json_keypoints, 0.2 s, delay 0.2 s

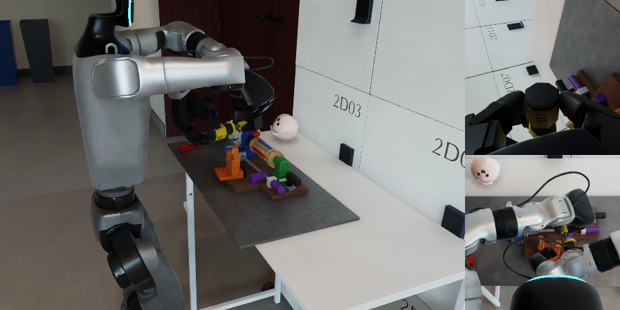R 214 -41 163, 55 -74 -39, -11 40 -91, 32, tips -16 65 128, -17 106 125, -50 44 59. L 292 -17 165, -7 40 -91, 24 -88 -40, 14, tips 7 73 121, 9 95 127, 46 41 54. Camera -90 -920 514, 34 85 -40, 93 -37 1
{"right": {"points": [148.0, 47.3, 209.6, 216.9, -51.7, 186.5, 211.0, -31.0, 138.9], "thumb": [-15.6, 64.9, 127.5], "index": [-16.6, 106.3, 125.3], "middle": [-50.2, 43.9, 58.6]}, "left": {"points": [301.0, -65.0, 274.8, 296.5, -32.4, 158.1, 288.1, -2.0, 172.0], "thumb": [7.1, 73.2, 121.3], "index": [9.5, 94.7, 127.5], "middle": [46.0, 40.5, 54.2]}}

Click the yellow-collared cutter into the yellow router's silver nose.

{"right": {"points": [148.1, 47.2, 209.4, 215.1, -45.6, 171.9, 212.8, -37.7, 153.7], "index": [-16.6, 106.5, 125.3], "middle": [-50.2, 43.9, 58.4]}, "left": {"points": [299.8, -68.3, 276.0, 293.3, -29.3, 162.2, 288.4, -11.6, 170.3], "thumb": [7.2, 73.2, 121.3], "index": [9.5, 94.9, 127.5], "middle": [46.0, 40.5, 54.1]}}
